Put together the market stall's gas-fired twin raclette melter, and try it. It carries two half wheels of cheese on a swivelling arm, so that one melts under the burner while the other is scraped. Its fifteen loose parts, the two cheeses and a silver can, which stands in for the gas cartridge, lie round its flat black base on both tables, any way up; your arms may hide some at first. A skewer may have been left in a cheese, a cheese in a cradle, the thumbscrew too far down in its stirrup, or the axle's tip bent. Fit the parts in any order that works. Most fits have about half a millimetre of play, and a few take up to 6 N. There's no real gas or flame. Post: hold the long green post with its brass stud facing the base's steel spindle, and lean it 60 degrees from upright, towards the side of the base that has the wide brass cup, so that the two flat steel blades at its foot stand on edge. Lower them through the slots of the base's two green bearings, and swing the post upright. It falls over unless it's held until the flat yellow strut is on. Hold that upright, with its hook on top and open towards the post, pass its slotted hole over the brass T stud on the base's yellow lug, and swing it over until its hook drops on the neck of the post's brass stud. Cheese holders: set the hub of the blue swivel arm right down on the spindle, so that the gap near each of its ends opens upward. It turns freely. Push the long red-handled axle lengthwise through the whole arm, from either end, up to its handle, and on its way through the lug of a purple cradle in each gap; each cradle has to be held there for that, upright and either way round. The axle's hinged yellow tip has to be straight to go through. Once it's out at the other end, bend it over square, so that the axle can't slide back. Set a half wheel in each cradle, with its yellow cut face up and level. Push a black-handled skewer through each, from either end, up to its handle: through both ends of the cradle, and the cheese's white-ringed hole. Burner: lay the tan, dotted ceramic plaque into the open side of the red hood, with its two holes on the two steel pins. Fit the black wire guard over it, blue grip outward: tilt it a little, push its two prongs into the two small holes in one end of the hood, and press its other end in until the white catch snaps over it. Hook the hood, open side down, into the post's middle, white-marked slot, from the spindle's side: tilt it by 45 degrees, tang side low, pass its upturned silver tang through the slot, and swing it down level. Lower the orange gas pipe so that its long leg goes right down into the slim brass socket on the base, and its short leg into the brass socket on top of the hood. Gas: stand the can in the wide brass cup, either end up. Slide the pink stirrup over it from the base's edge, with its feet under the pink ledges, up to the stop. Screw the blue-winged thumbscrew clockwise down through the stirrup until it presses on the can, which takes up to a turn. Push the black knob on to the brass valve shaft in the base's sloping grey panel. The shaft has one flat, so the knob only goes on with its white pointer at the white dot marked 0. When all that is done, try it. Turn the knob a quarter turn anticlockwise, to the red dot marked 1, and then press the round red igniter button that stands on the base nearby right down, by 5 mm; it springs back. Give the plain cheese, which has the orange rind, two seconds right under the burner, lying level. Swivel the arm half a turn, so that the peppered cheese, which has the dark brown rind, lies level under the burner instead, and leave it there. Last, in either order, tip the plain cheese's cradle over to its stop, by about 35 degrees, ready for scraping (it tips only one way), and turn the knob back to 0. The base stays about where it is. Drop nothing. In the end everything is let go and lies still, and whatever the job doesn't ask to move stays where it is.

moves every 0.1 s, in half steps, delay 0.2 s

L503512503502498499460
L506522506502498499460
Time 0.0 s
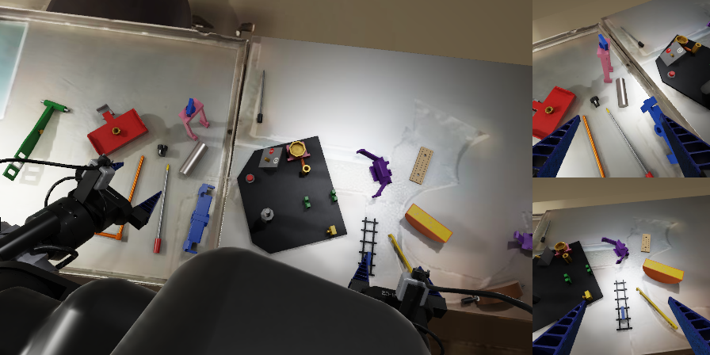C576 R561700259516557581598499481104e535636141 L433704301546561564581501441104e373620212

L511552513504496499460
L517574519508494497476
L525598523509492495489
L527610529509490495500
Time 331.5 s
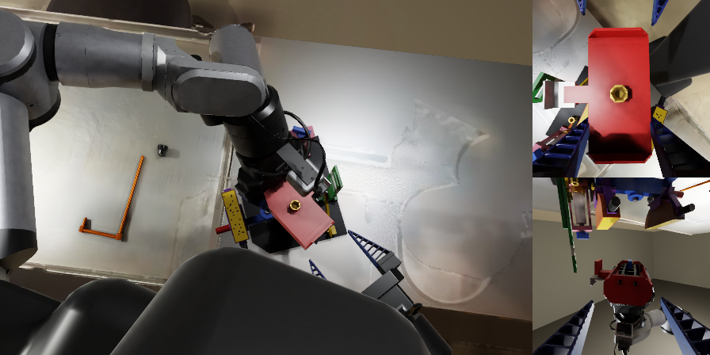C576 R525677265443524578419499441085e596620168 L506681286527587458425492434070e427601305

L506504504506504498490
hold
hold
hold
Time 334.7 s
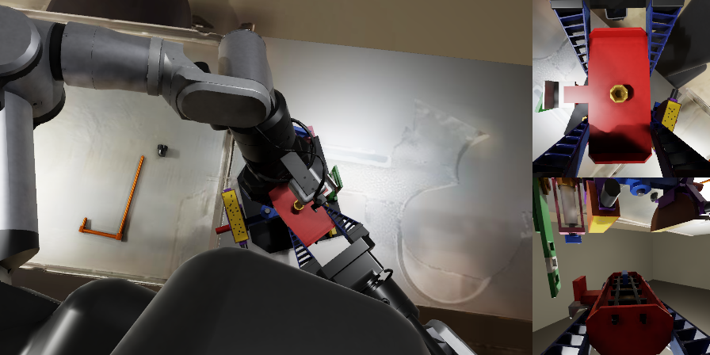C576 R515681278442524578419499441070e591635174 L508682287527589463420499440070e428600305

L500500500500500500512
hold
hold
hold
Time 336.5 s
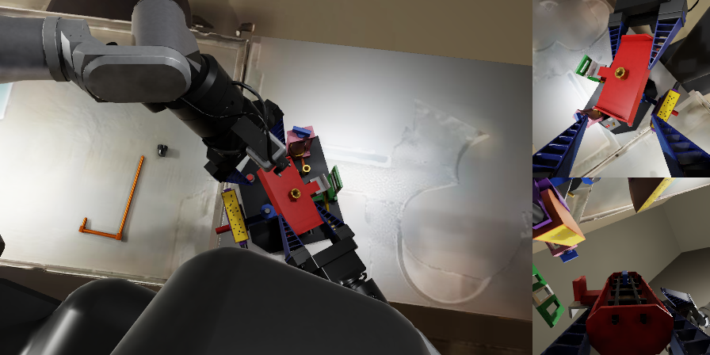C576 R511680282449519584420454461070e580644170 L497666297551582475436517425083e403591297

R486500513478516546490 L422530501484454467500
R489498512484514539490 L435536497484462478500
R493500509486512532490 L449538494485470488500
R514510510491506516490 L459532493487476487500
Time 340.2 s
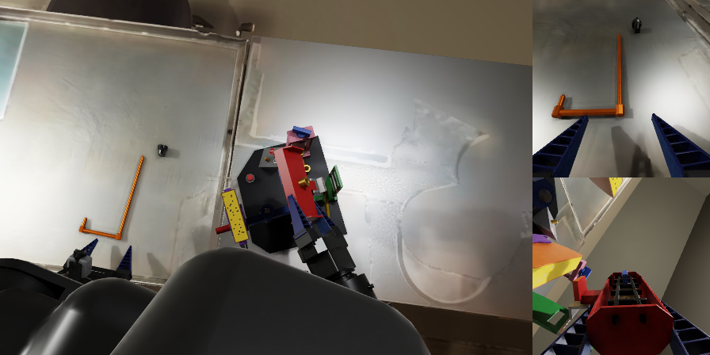C576 R513682288456516588445417487070e575648170 L406745271515551585598503481083e389641206

R511500502
R507500502
R507498502
R510498503
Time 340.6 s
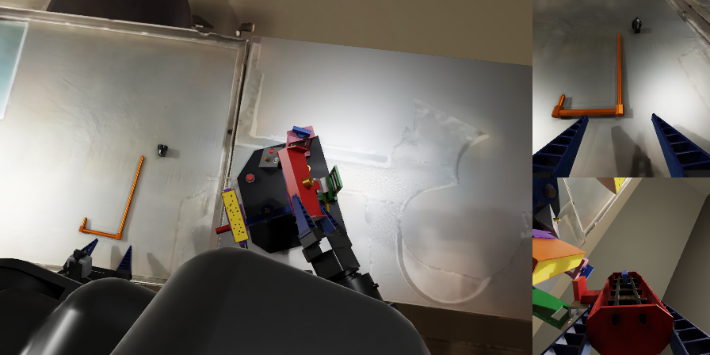C576 R515683288456516588445417487070e577647171 L406745271515551585598503481083e389641206

R510496503
R507496502
R505494502
R506490504
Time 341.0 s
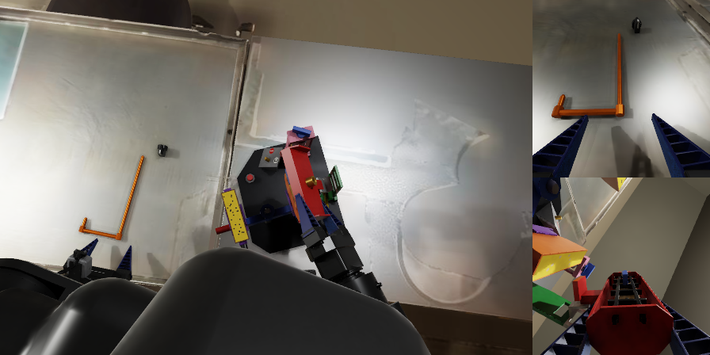C576 R517683288455516588445417487070e578647172 L406745271515551585598503481083e389641206

R508490504
R508492504
R508492504
R508492504
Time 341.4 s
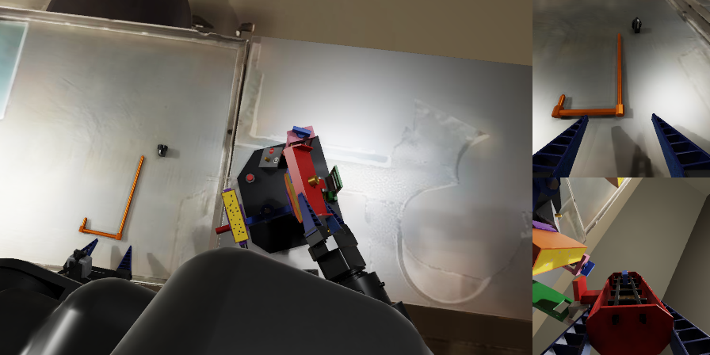C576 R518682289456516588445417487070e579646172 L406745271515551585598503481083e389641206

R508492504
R510490503
R510490503
R510490505
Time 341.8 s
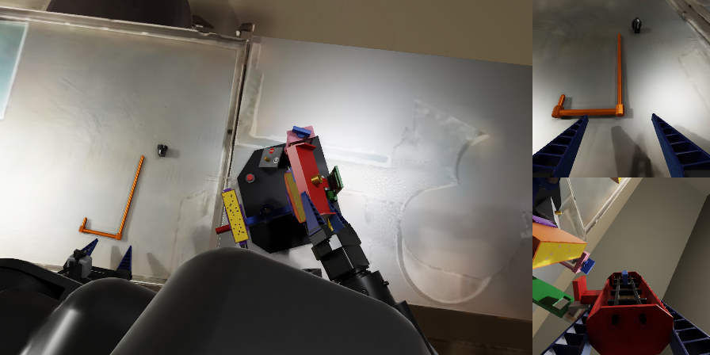C576 R519681289456516588445417487070e580645172 L406745271515551585598503481083e389641206

R506492504
R503494501
R500496500
hold
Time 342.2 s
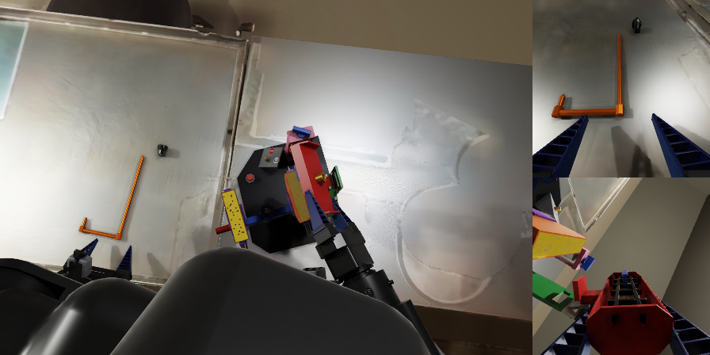C576 R521680289456516588445417487070e581644172 L406745271515551585598503481083e389641206

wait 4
R498502501504502492490
R496508499507502483490
R490516497506500475490
R490520497507500466490
R493522498509500465490
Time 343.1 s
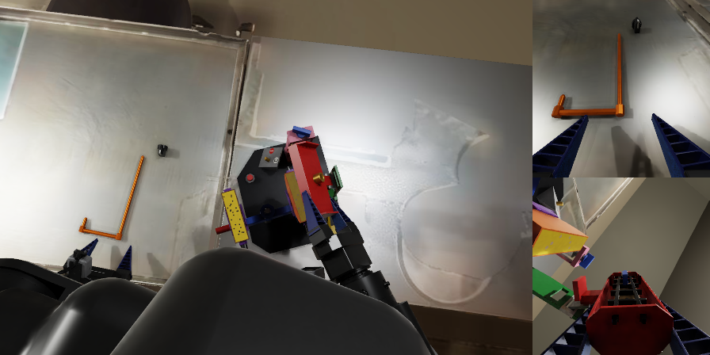C576 R520681289457517589437424484070e578646170 L406745271515551585598503481083e389641206

R493522498508500468490
R495526498507500466490
R495526498507502466490
R497526499507502466490
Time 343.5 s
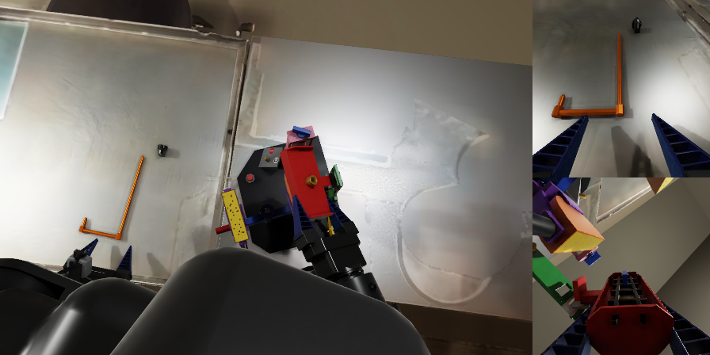C576 R518685289462521590420444479070e569650166 L406745271515551585598503481083e389641206

R497526497507500466490
R497528499507500466490
R497528499508500468490
R499526498507500472490
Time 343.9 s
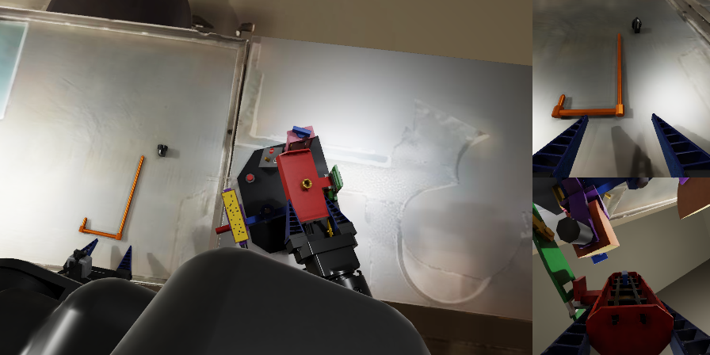C576 R517690289469524592408469477070e561652163 L406745271515551585598503481083e389641206

R499522498504502475490
R497520499504502480490
R501518497503500484490
R501516497504500486490
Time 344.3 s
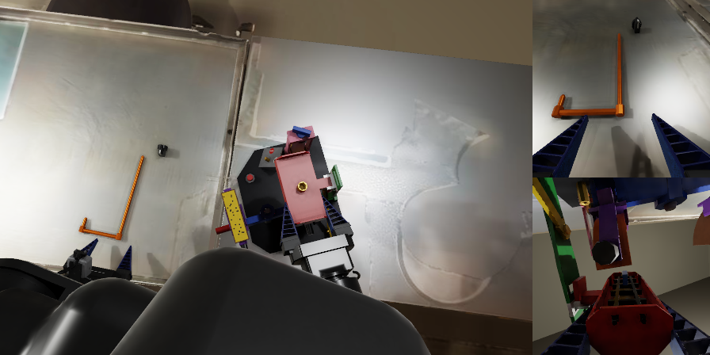C576 R516694289474525593403490476070e556654163 L406745271515551585598503481083e389641206

R500510500502500487490
R497508499500500494490
hold
hold
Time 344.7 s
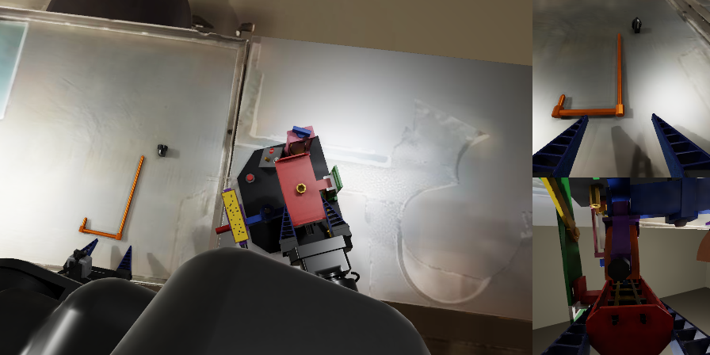C576 R517697289477526594403500476070e553654162 L406745271515551585598503481083e389641206

hold
hold
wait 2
R498500501500500500514 L500500500500500500460
R498500501500500500509 L500500500500500500460
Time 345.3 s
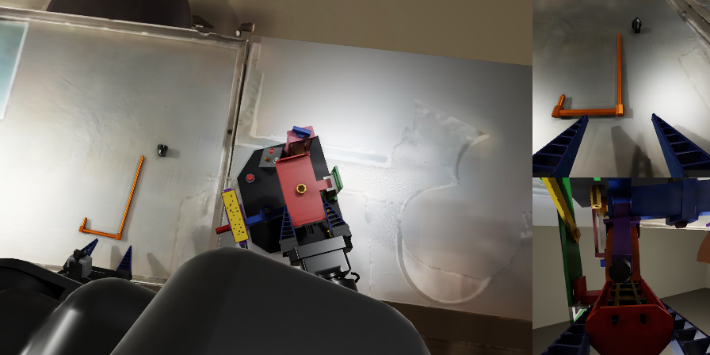C576 R517697288477526594403501476070e553654162 L406745271515551585598503481083e389641206

R500500500500500500507 L500500500500500500460
L500500500500500500473
L500500500500500500486
hold
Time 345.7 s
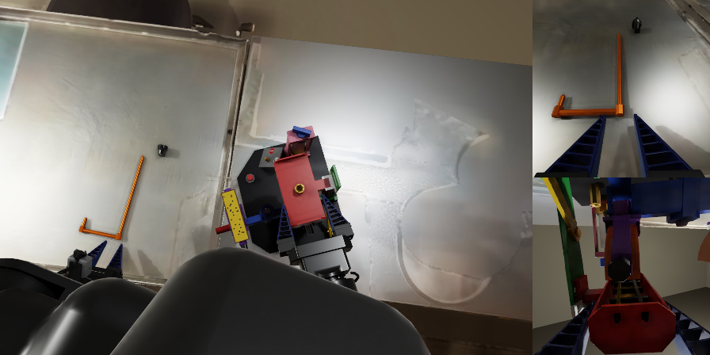C576 R517697289477526594403500477079e553655162 L406745271515551585598503481033e389641206

hold
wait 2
R502498487 L502504512
R506494475 L505508521
R510490461 L504512530
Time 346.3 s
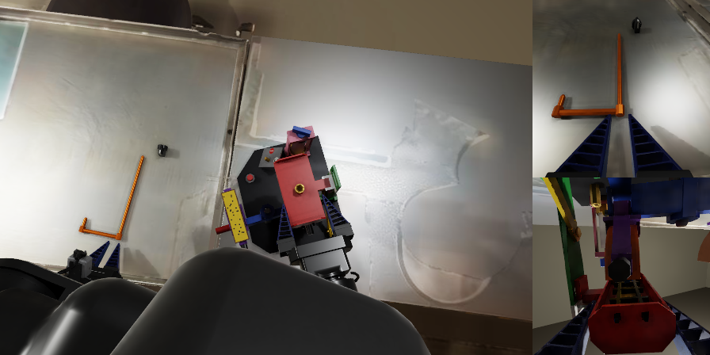C576 R517697288477526594403501476079e553654162 L406745271515551585598503481024e389641206

R511488452 L503514533499498503500
R508490461 L503516533
R506492475 L507514532
R502496489 L503514527
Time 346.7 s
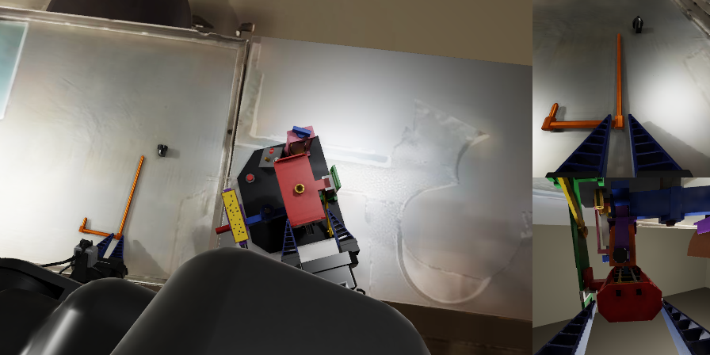C576 R519695280477526594403501476079e556649157 L408747277514552584598503481024e390644209

R501500496 L498512520
L497508510
L497502503
hold
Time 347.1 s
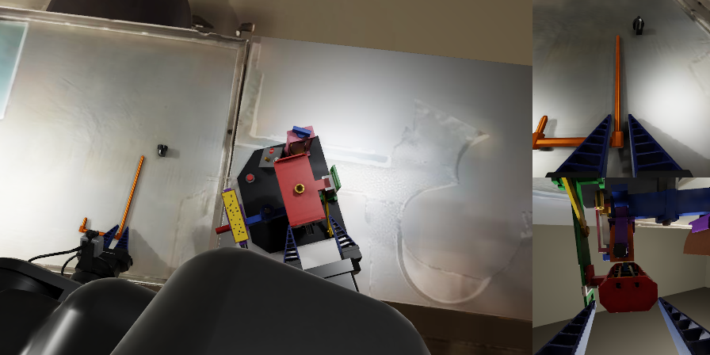C576 R519694278477526594403501476079e557648155 L409750282514551585598503481024e392646211

hold
hold
L498500501500500500476
L500500500500500500476
L500500500500500500490
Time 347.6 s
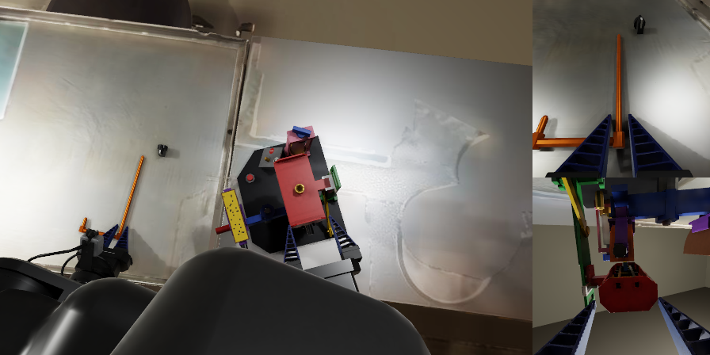C576 R519694278477526594403500476079e557647155 L408750282514552584598504481017e392647212

L500500500500500500493
L500500500500500500493
L500500500500500500493
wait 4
R510502492500498500500 L500486500
R521502487497496499500 L500474500
R543506472495494498500 L505454513499508504492
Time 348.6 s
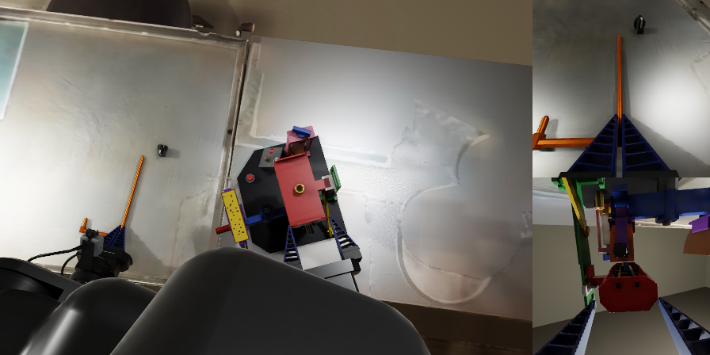C576 R520694278477526594403500476079e559647155 L408750282514552584598504481008e391646211

R564506459495492498500 L510444524496516508492
R587510451494486496500 L518430545492530513492
R601514448492482494500 L527424559488542519492
R601520461489478493500 L530416570489550518492
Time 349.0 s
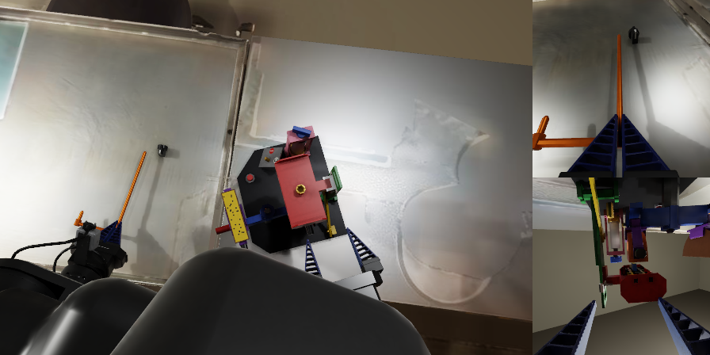C576 R531695270472529591404500471079e572638155 L409741284519556581596508472008e385637209

R595522476487478494500 L534418567491554518492
R581522508489476491500 L533422565496556518492
R565524535489474491500e557468592 L534428562497556516492
R539520571489474493500e544490603 L531446546498544511492
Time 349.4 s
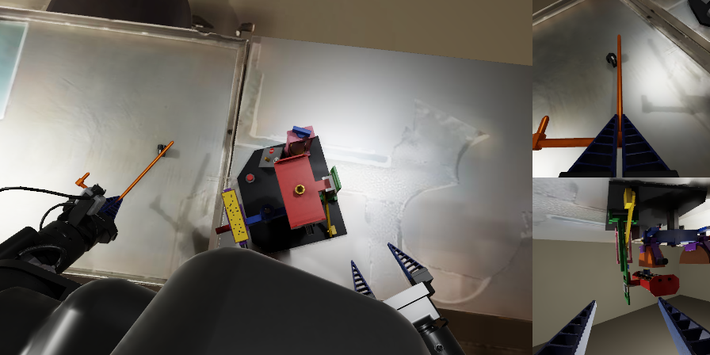C576 R550699263459538583410500456079e594623167 L415726297537567564576517438008e374623217

R519520593489476493500 L528464531500534506492e483434610
R497516613494478494500 L522472520499530504492
R485516622494480494500 L517470526501530508492
R475512623494482496500 L515474525500530506493
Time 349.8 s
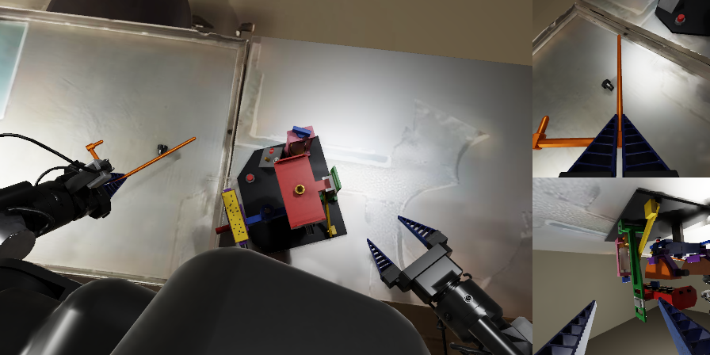C576 R557704278447546571419498441079e602621188 L420715306550571550553521418008e367608241

R472510622496484495500 L519474523503530503492e522452583
R469508608496488495500 L510478524504530507492
R472506596497490497500e466502609 L513476525504530505492
R477506576499492496500e466498592 L514474529506528504493
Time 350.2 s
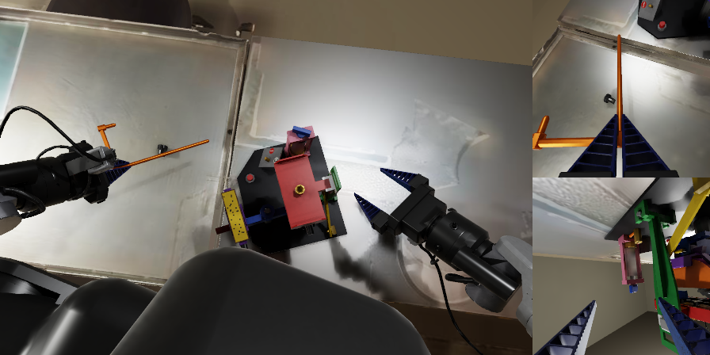C576 R551706303439550562427496432079e599625212 L424710310557573539533523408008e370597260

R485506560500492494500 L514476527506528504492
R490506537 L515476526505530502492
R494502525 L512476530507530502492
R499502511 L522468535511540501492
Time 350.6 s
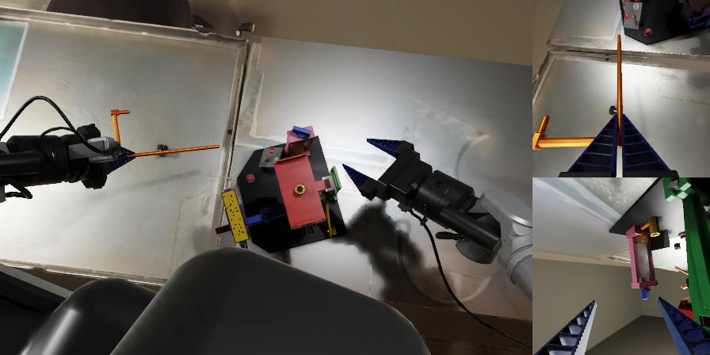C576 R546707317437552557431496428079e593626229 L428705314562573527511526404008e373593267

R499500504e495492516 L531462540515552501492
Re495490516 L537462545518554498492
L538464542520554495492
L539466539521554495492
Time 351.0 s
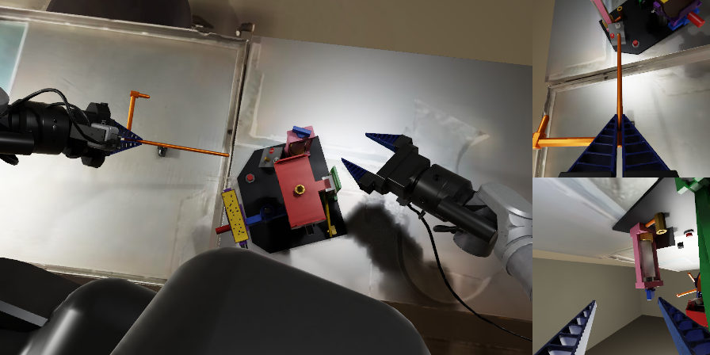C576 R545708319437552558431496428079e591626232 L434698320569572511479534408008e376594272

L540466541525552493493
L522480528516528497493
L505492515504504499492
hold
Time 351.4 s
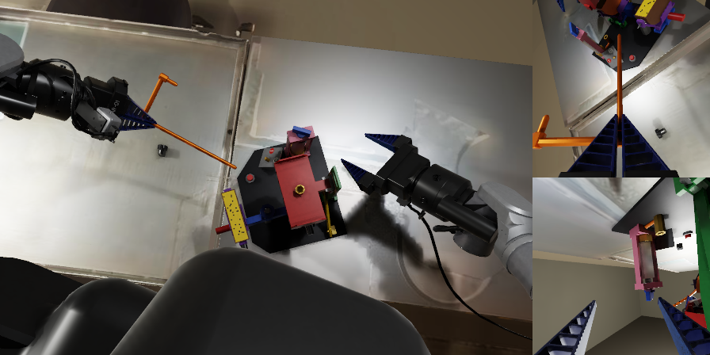C576 R545708319437553557431497428079e591625233 L442692326573569494449548428008e380601279

hold
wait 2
L518490511511522496492
L539478520523546492492
L550472527530550488492
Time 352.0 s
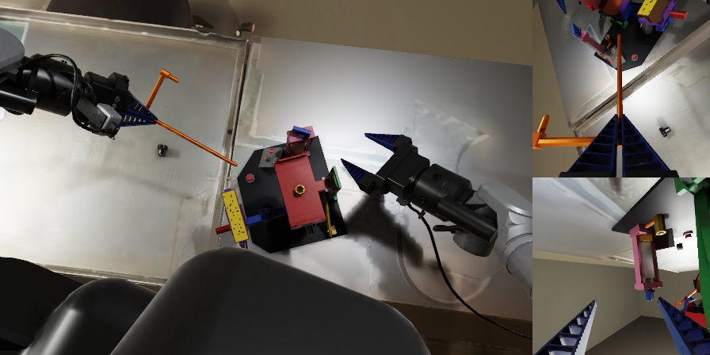C576 R545708319437552557431497428079e591625233 L442692327573568494449548429008e380601279

L550476527531548487493
L550480521532546489493
L551480520533546486493
L552482516535544486493
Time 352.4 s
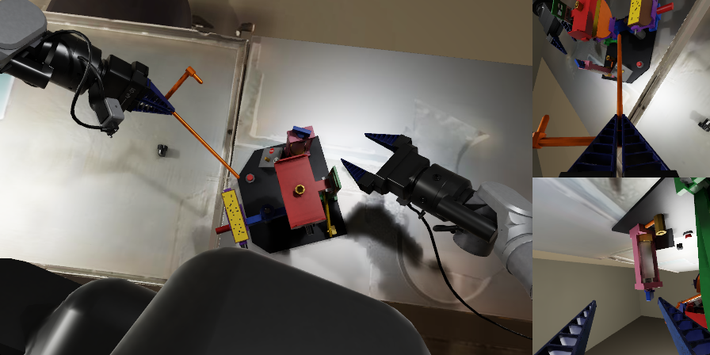C576 R545708319437552557431497428079e591625233 L451688330573565480433563462008e388608286

L555484513536542488493
L557486506536544488493
L561488504538544487493
L559490501538542489493
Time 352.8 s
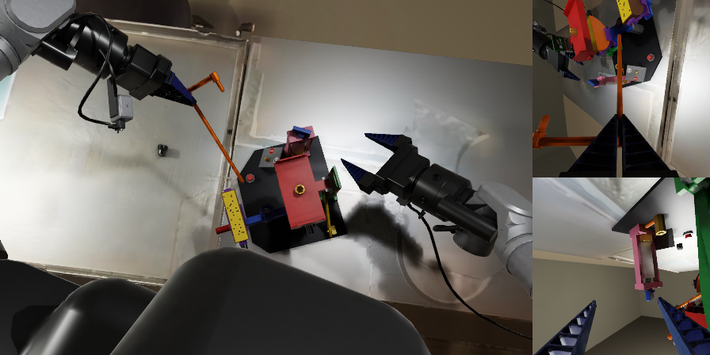C576 R545708319437552557431497428079e591625233 L464684333571565471435575509008e397613293

L561488498538542489493
Re497496510 L569488491540542488493
Re497496510 L571490486542542488493
L571492480541542490493
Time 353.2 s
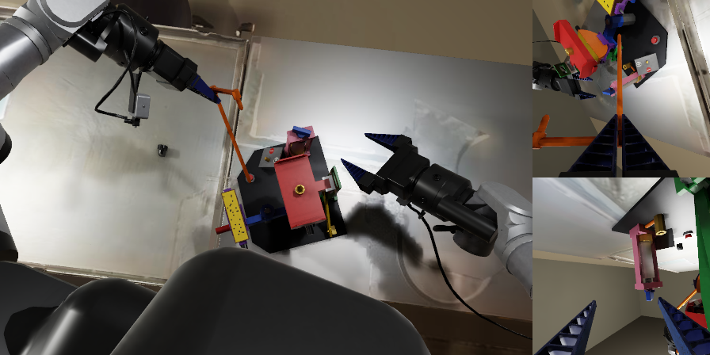C576 R545708319437552558431497428079e591625233 L476683334566568469450571549008e404614296

L572492477542542492493
L576490474542544494493
L576492469541544496493
L579492464541544496493
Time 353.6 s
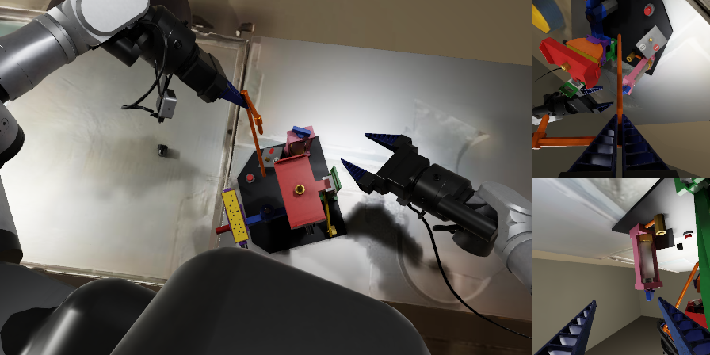C576 R545708319437552557431497428079e591624234 L490681331561573471474553581008e408613298

L579492460541544496493
L580492456542544498493
L581492453540544501493
L571492454532538502493
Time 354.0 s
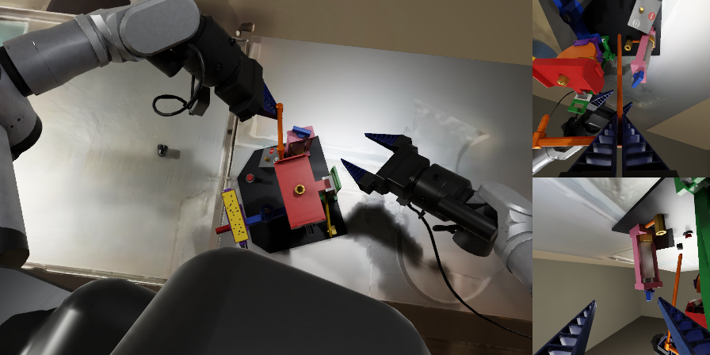C576 R545708319437552557431497428079e591624234 L506680325554581477503525597008e414612301

L562494460526532502493
L540512474519522500493
L527528480511516501493
L509532489505508502493
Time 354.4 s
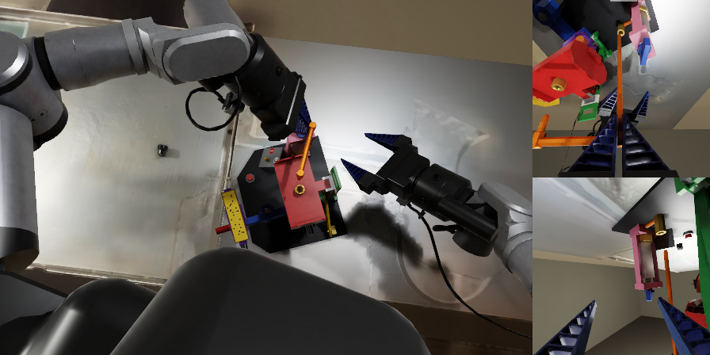C576 R545708319437552557431497428079e591624234 L520680317549586483527503596008e423610304

L503524497
L499514503
L499506503
hold
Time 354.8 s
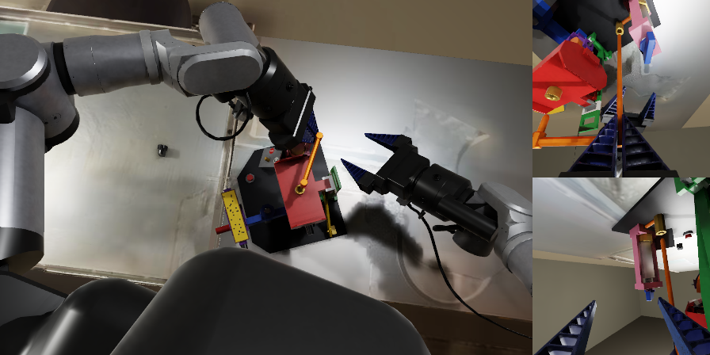C576 R545708319437552557431497428079e591624234 L522684315547587484532500595008e426612304

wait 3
L499502498
hold
L499504496502502499492
L499506496
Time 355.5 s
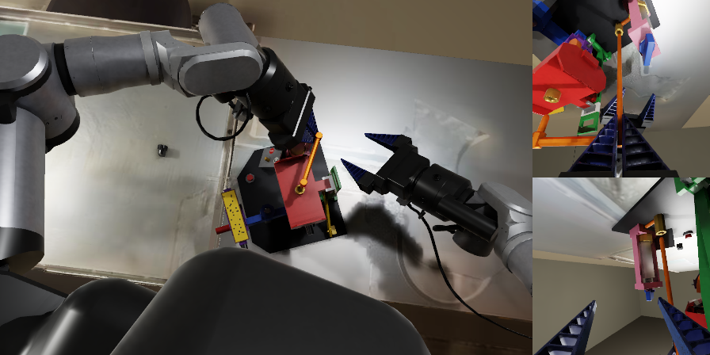C576 R545708319437552557431497428079e591624234 L522685315547587484532500595008e426612304

L498508494
L499508496
L499508496
L501508496
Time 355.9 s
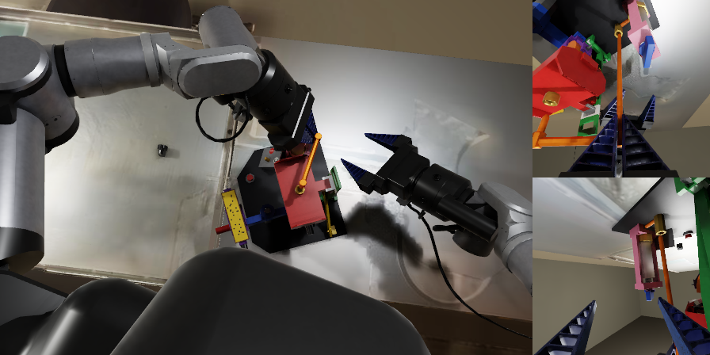C576 R545708319437552557431497428079e591624234 L522686315547587485532499595008e426612304

L499508498
L500508500
L500510500
L500510500
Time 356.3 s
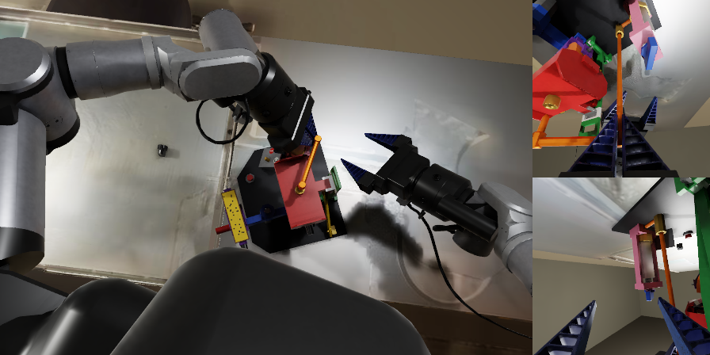C576 R545708319437552557431497428079e591624234 L522687315547587484533499594008e426613304

L498510501
L498510501
L500508500
L500508500
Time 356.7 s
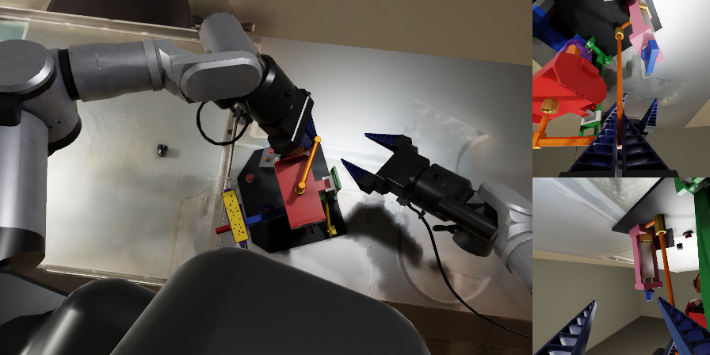C576 R545708319437552557431497428079e591624234 L522689315547587484533499594008e427614303

L500508500
L498510501
L498510501
L500512500
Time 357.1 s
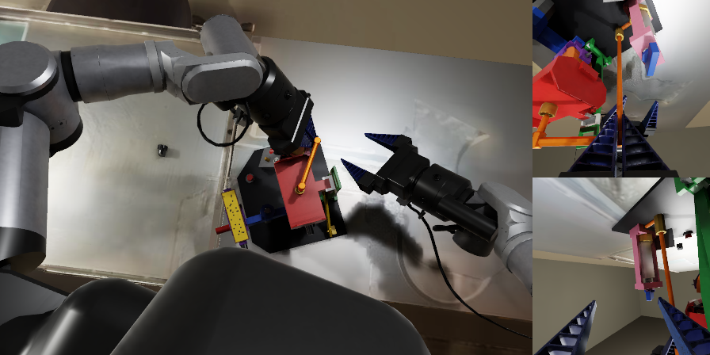C576 R545708319437552557431497428079e591624234 L522690315547587484533499594008e427615303

L500508500
L498508501
L500510500
L500508500
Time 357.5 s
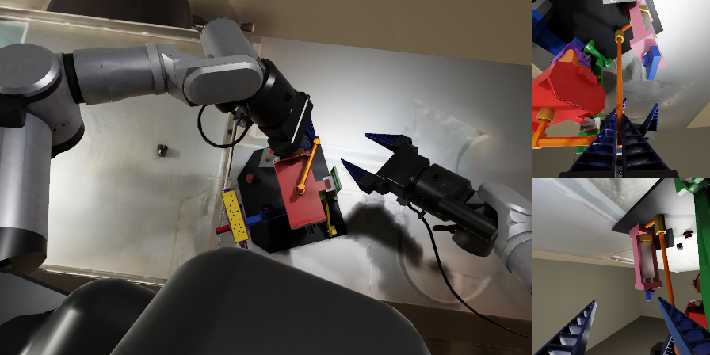C576 R545708319437552557431497428079e591624234 L522692315547587484533499594008e427616303

L500506500
L500506500
L498506501
L497506499
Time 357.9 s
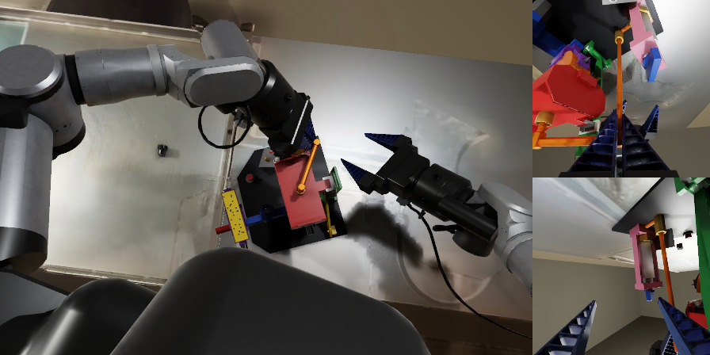C576 R545708319437552557431497428079e591624234 L522693315547587484533499594008e427616303

L497506499
L497506499
L497506499
L497506499
L497506499
L497506499
L496506499500500500522
L496506499500500500522
L497504499501500502516
hold
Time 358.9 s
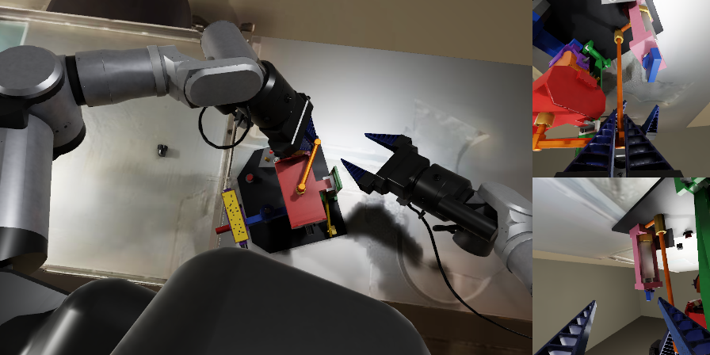C576 R545708319437552557431497428079e591624234 L522693315548586484533499594020e427616303

hold
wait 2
L494488500
L488476502
L475456508
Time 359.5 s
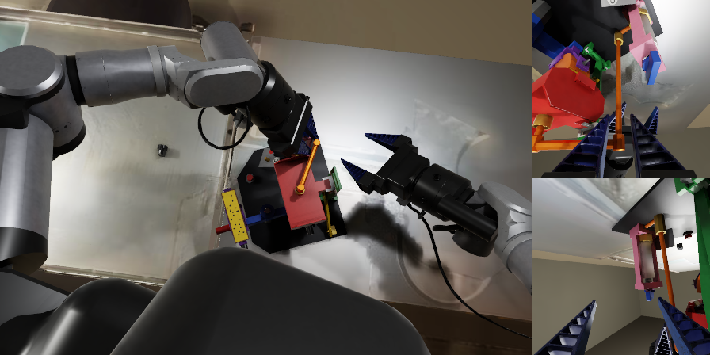C576 R545708319437552557431497428079e591624234 L522694315547587485533499595029e427616303

L469440509497500499500
L464444506480490492500
L461456499463480485500
L449472505453474487500
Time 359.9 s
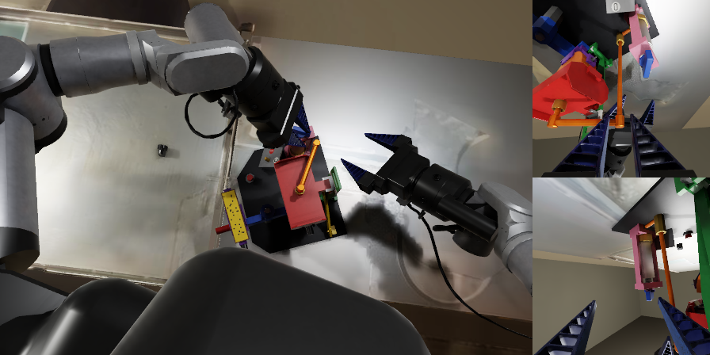C576 R545708319437552557431497428079e591624234 L517684316548586482531502595029e421612303

L448474509451472485500
L449478511451470485500
L448482508449470488500e463542473
L449488507449470488500e466546469
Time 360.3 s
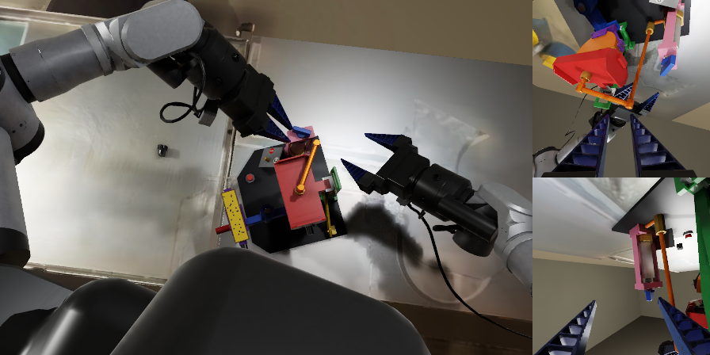C576 R545708319437552557431497428079e591624234 L507677315562570464517533593029e412615299

L453488506448468484500
L451496506449468486500
L450500509449470488500
L450504509449470488500
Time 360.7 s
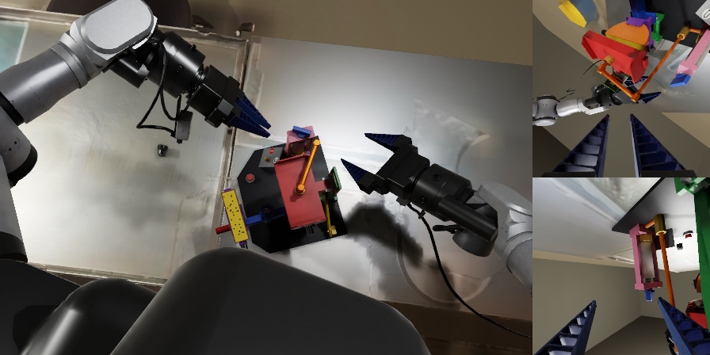C576 R545708319437552557431497428079e591624234 L498674315577547456504565576029e405623294

L451508506449468488500
L451514504449468488500
L451516504449470486500
L451520504449470486500
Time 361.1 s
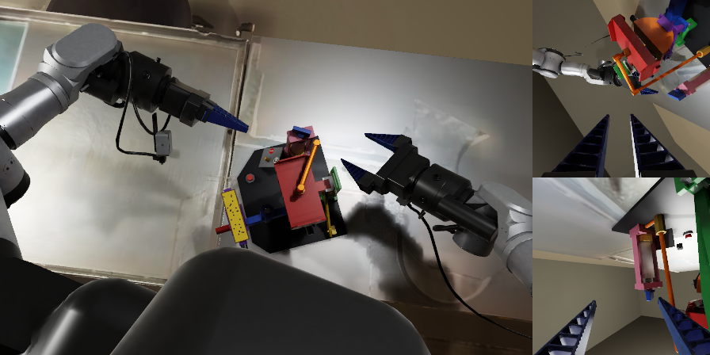C576 R545708319437552557431497428079e591624234 L488674316590522462498589546029e400630287

L451524506449468488500
L453528504449468488500
L453530504451468485500
L451534504451468485500
